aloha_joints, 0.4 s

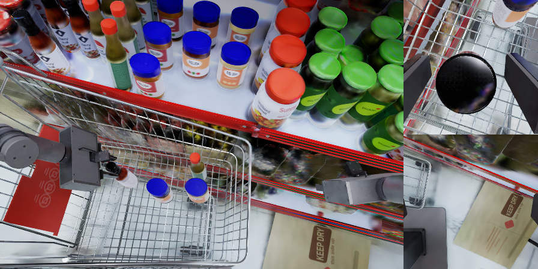R joints 127 -59 -89 -119 42 135 20, 372 -419 -58, 29 0 -96, -1 -100 0, 80. L joints -4 72 41 -82 -130 28 49, 529 142 -190, 4 -50 -87, -100 -10 1, 46. Camera 255 -39 562, 42 -11 -90, -13 -99 6
[-0.069, 1.251, 0.716, -1.432, -2.277, 0.480, 0.855, 0.58, 2.224, -1.029, -1.557, -2.083, 0.734, 2.354, 0.351, 1.00]

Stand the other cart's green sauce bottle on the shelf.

[-0.095, 1.234, 0.722, -1.462, -2.277, 0.482, 0.849, 0.58, 2.223, -1.033, -1.561, -2.085, 0.731, 2.355, 0.354, 1.00]
